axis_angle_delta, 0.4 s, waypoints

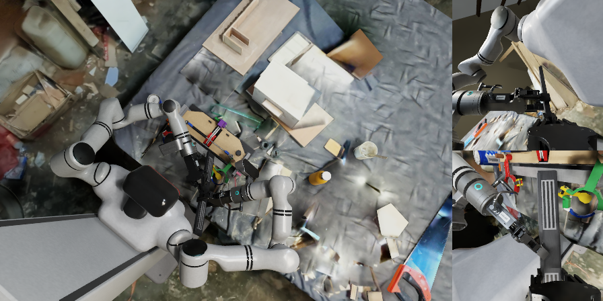R 135 -138 207, -61 52 -60, 7 -71 -70, 42. L 165 -98 198, -49 -84 -23, -61 52 -60, 11. Camera 179 -200 1321, 14 11 -98, 63 -78 0

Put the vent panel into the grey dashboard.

right position: 0.2 0.1 0.0; rotation: 0.37 -0.26 0.89 0.7; gripper: 5.8
left position: 0.1 0.0 0.0; rotation: -0.81 0.59 -0.02 0.3; gripper: 0.0
